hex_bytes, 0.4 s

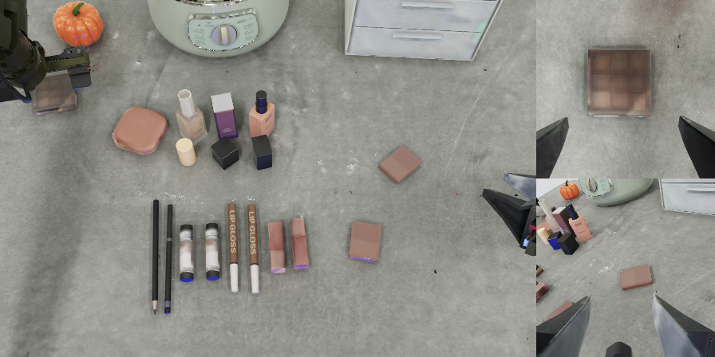R 293 586 305, -66 38 65, 75 29 59, 47. L -343 641 505, -9 93 34, 97 1 23, 87. Camera 703, 0 88 48, 100 0 0

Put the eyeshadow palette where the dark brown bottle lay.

8008008008008008007478607D185B80080080002C
